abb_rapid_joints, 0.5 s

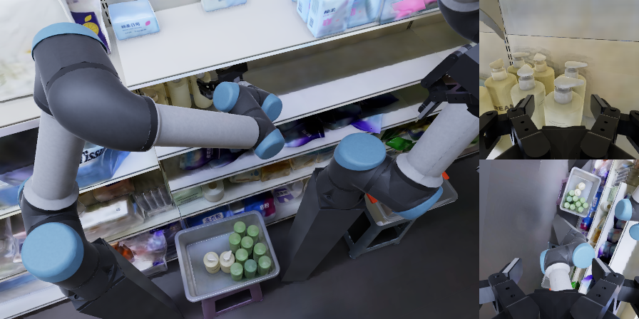R joints -132 -112 66 -40 -95 14, -196 -268 602, 10 -2 -99, 96 27 9, 85. L joints -190 -58 96 -89 -21 -130, 446 -105 166, 89 37 -28, 38 -92 -1, 70. Camera -327 66 939, 49 -17 -85, -34 -94 0
T_ROB_R: MoveAbsJ [-131.7,-111.6,65.6,-40.0,-94.6,14.4], vmax, fine, tool0;
T_ROB_R: g_MoveTo 85.0;
T_ROB_L: MoveAbsJ [-190.5,-58.3,96.4,-89.0,-21.0,-130.4], vmax, fine, tool0;
T_ROB_L: g_MoveTo 69.6;

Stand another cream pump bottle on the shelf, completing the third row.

T_ROB_L: MoveAbsJ [-207.4,-62.2,100.8,-76.2,-27.4,-145.2], vmax, fine, tool0;
T_ROB_L: g_MoveTo 69.8;
